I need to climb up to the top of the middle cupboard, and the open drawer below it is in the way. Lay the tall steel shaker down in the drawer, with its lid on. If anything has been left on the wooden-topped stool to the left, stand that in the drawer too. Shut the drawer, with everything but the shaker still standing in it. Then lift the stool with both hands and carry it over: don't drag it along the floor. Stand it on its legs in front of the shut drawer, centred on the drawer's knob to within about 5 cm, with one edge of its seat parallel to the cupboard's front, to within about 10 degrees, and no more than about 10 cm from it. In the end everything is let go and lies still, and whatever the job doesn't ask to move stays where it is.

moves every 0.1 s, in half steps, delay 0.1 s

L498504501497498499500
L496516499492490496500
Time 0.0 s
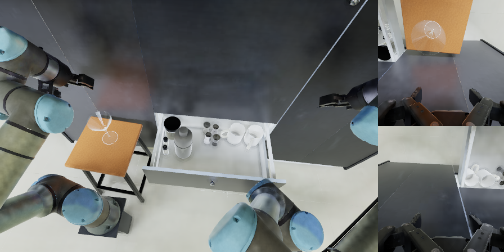C558 R628632358507587548400504508088 L403636378502588547400499506088

L489532499486480490500
L485548499478468486500
L478564497470458481500
L474578492462446477500
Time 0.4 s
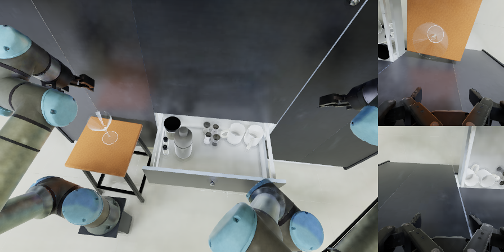C558 R628632358507587548400504508088 L401642378502592539400505493088

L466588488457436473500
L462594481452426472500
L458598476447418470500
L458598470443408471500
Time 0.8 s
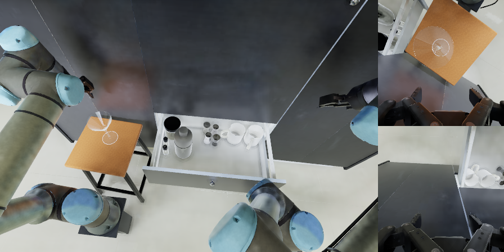C558 R628632358507587548400504508088 L395658375507599513414513451088

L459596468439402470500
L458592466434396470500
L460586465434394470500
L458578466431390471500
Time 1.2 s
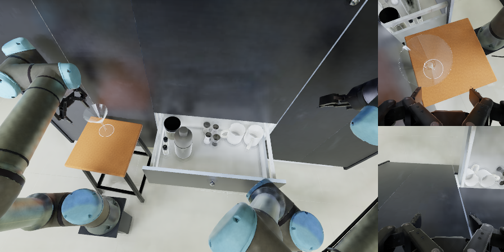C558 R628632358507587548400504508088 L388676369527595485460497408088

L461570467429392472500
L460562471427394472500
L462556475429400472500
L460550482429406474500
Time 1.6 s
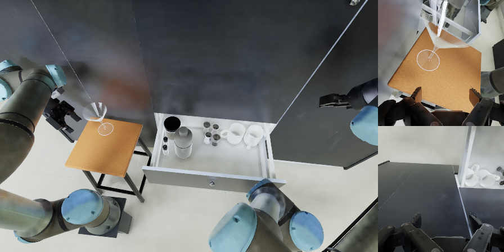C558 R628632358507587548400504508088 L381688363557578474520456412088

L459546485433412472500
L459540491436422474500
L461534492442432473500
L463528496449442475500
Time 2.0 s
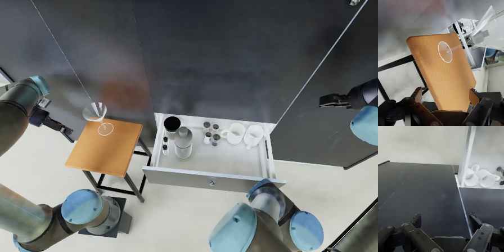C558 R628632358507587548400504508088 L374696360581556483546422457088

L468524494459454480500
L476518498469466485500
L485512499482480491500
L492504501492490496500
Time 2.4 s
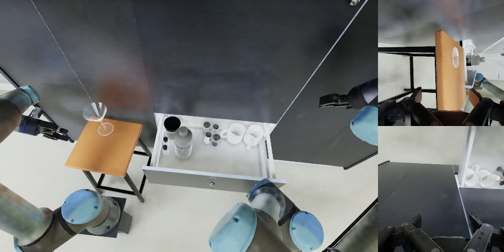C558 R628632358507587548400504508088 L369700360590543495543410491088

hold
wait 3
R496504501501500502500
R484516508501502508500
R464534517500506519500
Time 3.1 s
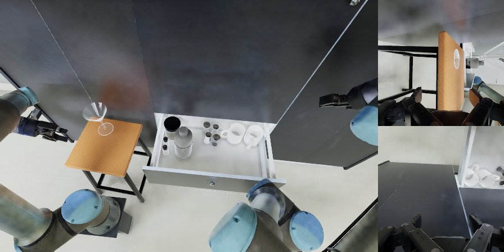C558 R628632358507587548400503508088 L368700360590542496542410493088

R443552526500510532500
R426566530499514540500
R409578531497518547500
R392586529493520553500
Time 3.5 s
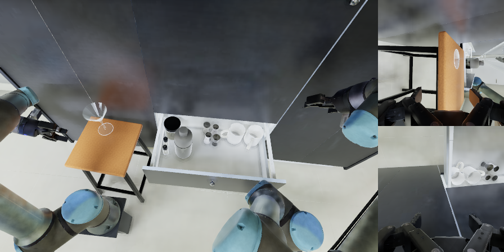C558 R617641362493587548402484514088 L368700360590542496542410493088

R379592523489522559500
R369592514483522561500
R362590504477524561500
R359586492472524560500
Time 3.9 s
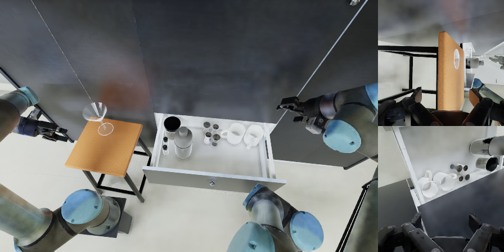C558 R595658366468584544417452530088 L368700360590542496542410493088

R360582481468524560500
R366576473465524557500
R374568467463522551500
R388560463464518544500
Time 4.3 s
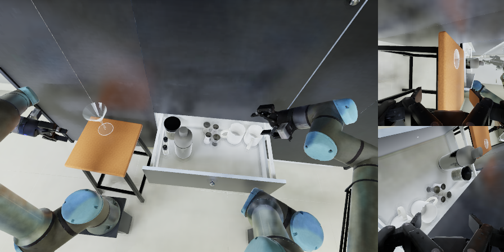C558 R571672362444576535445435552088 L368700360590542496542410493088

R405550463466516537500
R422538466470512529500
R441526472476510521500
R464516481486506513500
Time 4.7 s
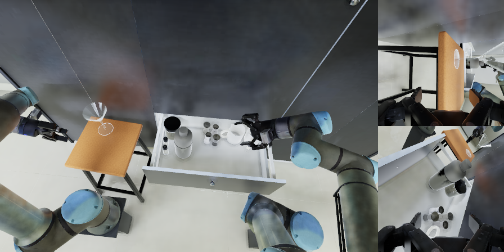C558 R554680356431568526465438570088 L368700360590542496542410493088

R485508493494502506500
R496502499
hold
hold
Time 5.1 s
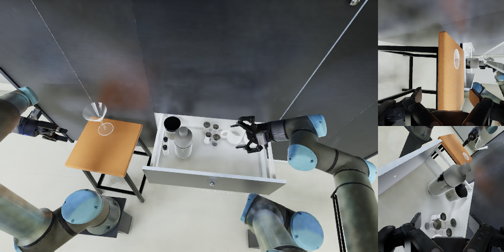C558 R551682354429566524469439573088 L368700360590542496542410493088

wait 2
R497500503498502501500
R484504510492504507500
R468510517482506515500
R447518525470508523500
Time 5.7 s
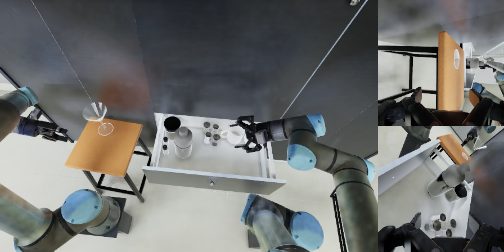C558 R549682355427565523471441575088 L368700360590542496542410493088

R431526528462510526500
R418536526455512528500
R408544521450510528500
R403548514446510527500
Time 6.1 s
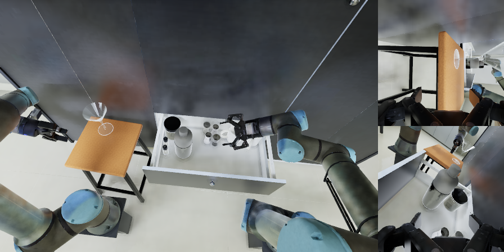C558 R537687360419557513485457589088 L368700360590542496542410493088

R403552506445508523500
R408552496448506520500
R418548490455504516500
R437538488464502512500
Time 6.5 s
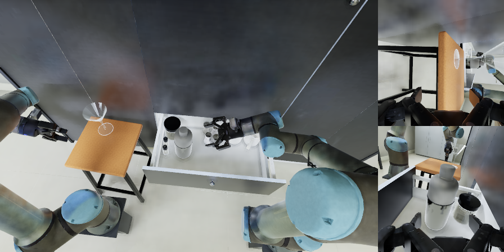C558 R520696361411547500493487599088 L368700360590542496542410493088

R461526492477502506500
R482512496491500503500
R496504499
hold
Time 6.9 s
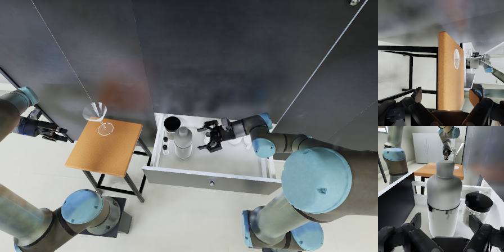C558 R513700360410543495495500600088 L368700360590542496542410493088

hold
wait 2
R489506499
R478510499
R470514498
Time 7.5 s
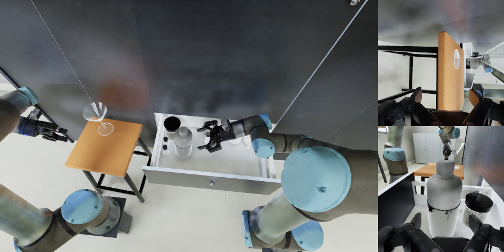C558 R512701360410542495494499600088 L368700360590542496542410493088

R469514496
R469516496
R470514498
R472514497
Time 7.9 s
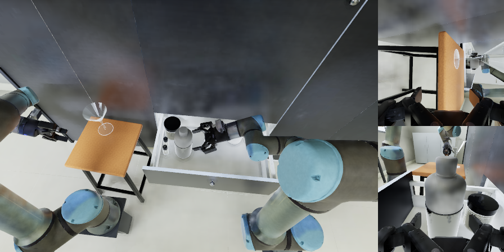C558 R507704359410542495494500600088 L368700360590542496542410493088

R470514498
R470514498
R472514497
R474510498
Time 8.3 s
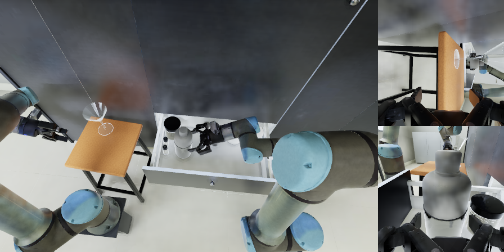C558 R501706359410542495494500600088 L368700360590542496542410493088

R477510500
R479508501
R487506500
R487506500
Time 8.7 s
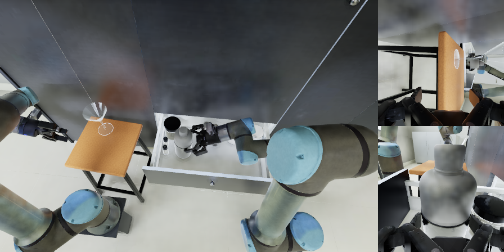C558 R497708359410542495494500600088 L368700360590542496542410493088

R487506500
R487506500
R491504499
R491504499
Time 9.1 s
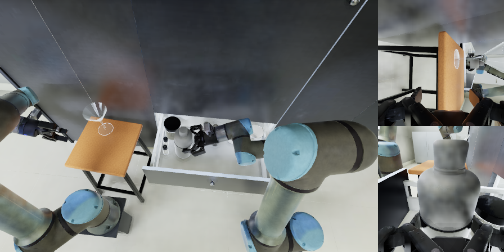C558 R495709358409542495494500600088 L368700360590542496542410493088

R491504499
R492502501
R496502501500500500460
R498500501500500500460
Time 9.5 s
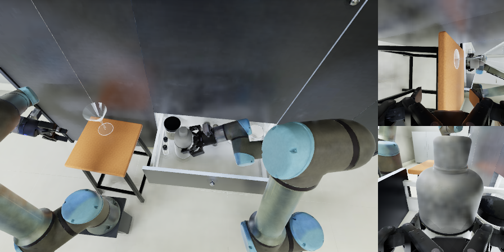C558 R494710358409542495494500600087 L368700360590542496542410493088

R500500500500500500460
R500500500500500500460
R500500500500500500460
R500500500500500500460
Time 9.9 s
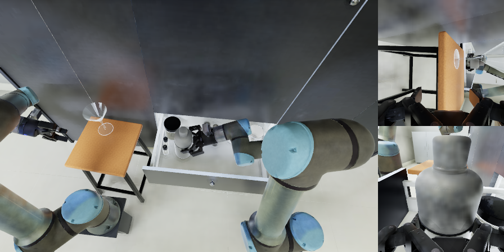C558 R494710358409542495494500600086 L368700360590542496542410493088

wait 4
R500496500
R500492500
R500480500
R501470502
R501468502
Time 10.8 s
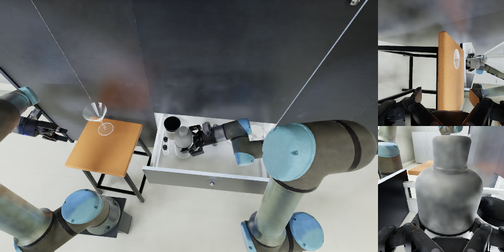C558 R494708358410542495494500600086 L368700360590542496542410493088

R501480502
R501490502
R499496503
R499496503
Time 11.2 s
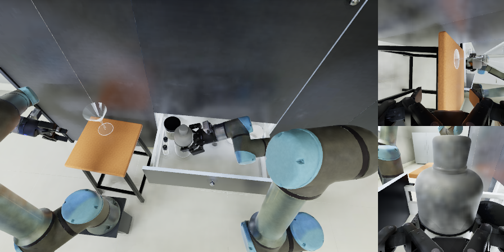C558 R494705358410542495494500600086 L368700360590542496542410493088

hold
hold
hold
R511500496501502489490
R523500494501502478490
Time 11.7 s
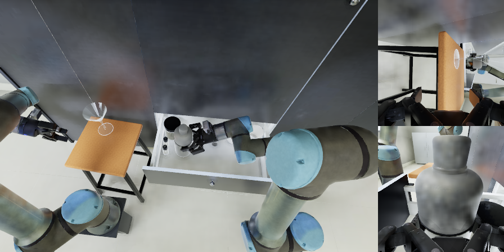C558 R494705358410543495494500600086 L368700360590542496542410493088

R534502488501502472490
R525502491502502480490
R525502491502502480490
R526504491501502478490
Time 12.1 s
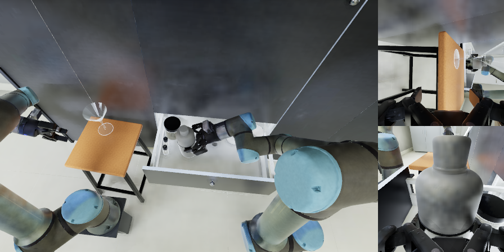C558 R499705357416555497496500600086 L368700360590542496542410493088

R532504489499502473490
R523504492499502479490
R523504492499502479490
R526506491501502478490
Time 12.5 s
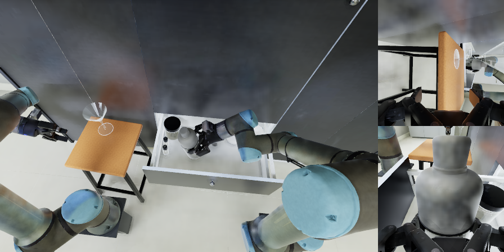C558 R503706355424565498497500600086 L368700360590542496542410493088

R533506491502502474490
R525506493501502478490
R525506491501502478490
R526508491501502478490
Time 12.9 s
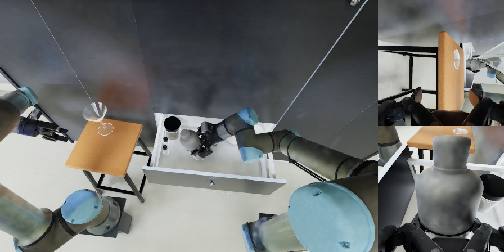C558 R509707354435576499498500600086 L368700360590542496542410493088

R532508489500502475490
R525506493499502479490
R525506491499502479490
R526508491501502478490
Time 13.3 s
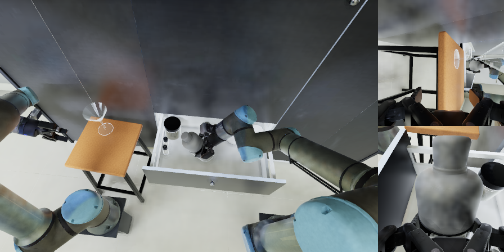C558 R514709352447585499500500600086 L368700360590542496542410493088

R532510489500502475490
R527508493501502478490
R527510493499502479490
R527510493501502478490
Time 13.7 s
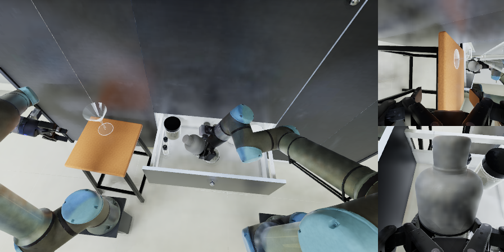C558 R519710351459591500501500600086 L368700360590542496542410493088

R532512489500502475490
R526510491500502477490
R526512491499502479490
R527512493499502479490
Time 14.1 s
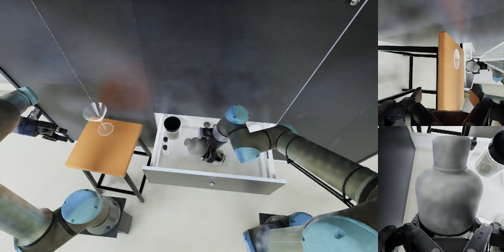C558 R524712349472596501502500600086 L368700360590542496542410493088

R530516490498502475490
R528514490498502477490
R528514490498502477490
R529516492499504479490
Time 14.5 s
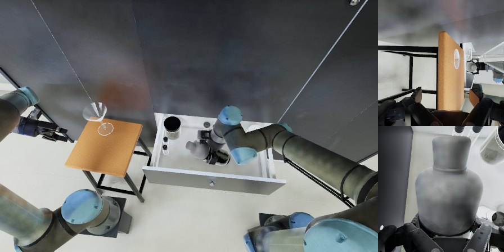C558 R529714348486599501503500600086 L368700360590542496542410493088

R530518490498502475490
R528516490498502477490
R528516490498502477490
R526516491498502477490
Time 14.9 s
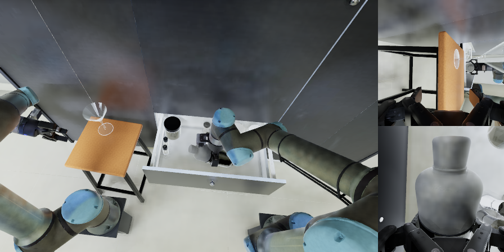C558 R533717346499600500504500600086 L368700360590542496542410493088

R528518490498502477490
R528518490498502477490
R530518490498504477490
R530520490498502477490
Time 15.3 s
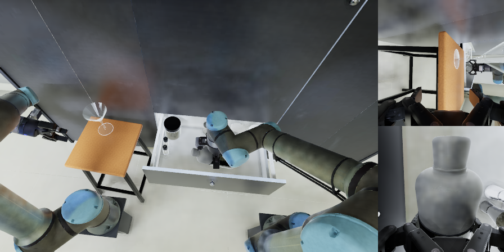C558 R539720344514599499506500600086 L368700360590542496542410493088

R529518492498502477490
R528520490498502477490
R518514492497502484490
R519514493497502486490
